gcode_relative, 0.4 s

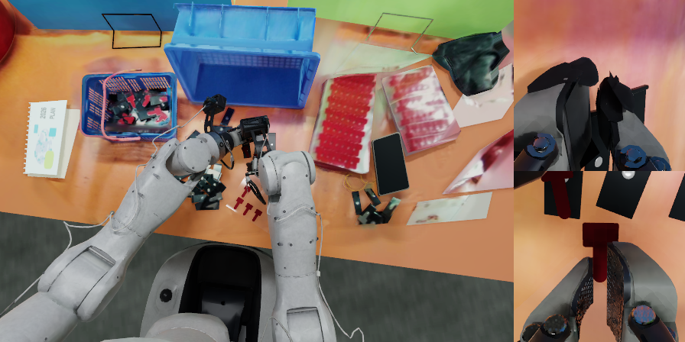R 459 -83 26, 26 26 -93, 36 -92 -15, 7. L 552 -56 14, 56 -56 -61, 11 -68 72, 0. Camera 292 -99 845, 17 2 -99, 13 -99 0

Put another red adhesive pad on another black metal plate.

T1 G91 G1 X7.7 Y0.2 Z-0.6 A0.5 B0.0 C2.0 S1.6
